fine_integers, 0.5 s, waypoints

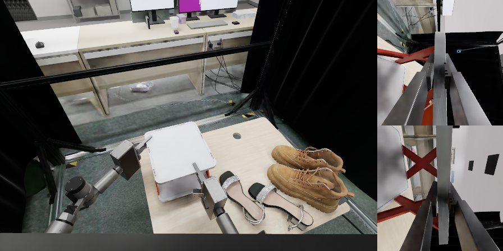R 504 -26 171, 91 41 0, 0 0 100, 11. L 642 169 172, 84 -54 -1, 0 -1 100, 11. Base. Camera 142 2 779, 69 0 -72, 0 -100 1
50414,-2606,17131,9798,15178,15087,1113,64232,16887,17190,14360,7795,7848,1105,0,0,0

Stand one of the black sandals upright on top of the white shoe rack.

50436,-2450,17130,9868,15179,15026,4026,64229,16910,17010,14346,7866,7785,4025,0,0,0
